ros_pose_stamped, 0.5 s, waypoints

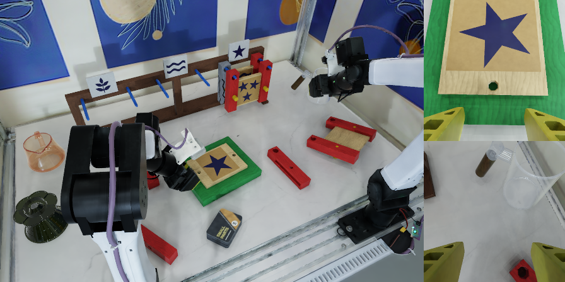R 384 -404 133, 66 -23 -71, -31 -95 3, 58. L 297 98 51, 9 -63 -77, -99 -15 0, 51. Camera -200 257 693, 65 -29 -70, -41 -91 0
right_pose: {position: {x: 0.3838, y: -0.4040, z: 0.1327}, orientation: {x: 0.915, y: -0.138, z: 0.373, w: 0.072}}
right_gripper: {position: 0.0576}
left_pose: {position: {x: 0.2969, y: 0.0975, z: 0.0515}, orientation: {x: 0.712, y: -0.615, z: 0.257, w: 0.222}}
left_gripper: {position: 0.0514}

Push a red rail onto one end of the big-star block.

right_pose: {position: {x: 0.3379, y: -0.3408, z: 0.1368}, orientation: {x: 0.959, y: -0.084, z: 0.264, w: 0.057}}
right_gripper: {position: 0.0568}
left_pose: {position: {x: 0.2990, y: 0.0961, z: 0.0465}, orientation: {x: 0.713, y: -0.614, z: 0.255, w: 0.223}}
left_gripper: {position: 0.0502}
